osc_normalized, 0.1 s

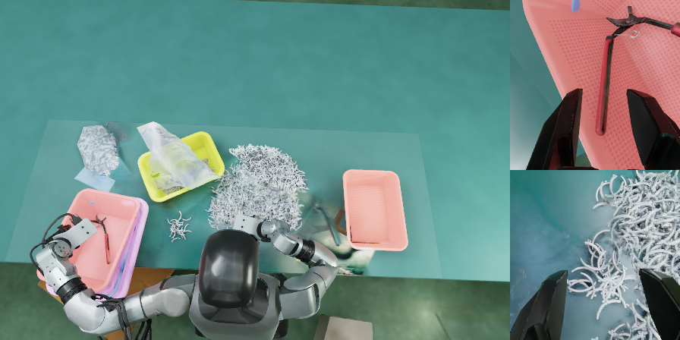R 197 11 61, 10 61 -78, 99 -16 0, 51. L 137 506 143, 48 24 -84, -63 -57 -53, 34. Camera -4 -31 1113, 37 2 -93, 7 -100 1

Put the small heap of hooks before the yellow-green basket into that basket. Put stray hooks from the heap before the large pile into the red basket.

[0.003, 0.000, -0.002, 0.000, 0.000, 0.000, -0.28, -0.002, 0.000, 0.001, 0.000, 0.000, 0.000, 0.14]
